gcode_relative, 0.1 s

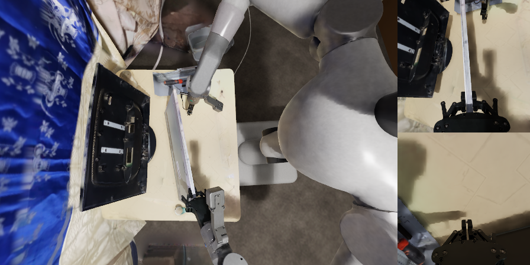R 384 -224 49, 17 -1 -98, 22 98 3, 3. L 384 157 242, 34 -63 -69, -93 -13 -34, 12. Camera 355 61 839, -1 -20 -98, -100 7 0

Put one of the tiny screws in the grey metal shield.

T1 G91 G1 X1.5 Y-4.8 Z0.0 A0.0 B-0.2 C-0.7 S0.0
T2 G91 G1 X0.0 Y0.0 Z0.0 A0.0 B0.0 C0.0 S0.0
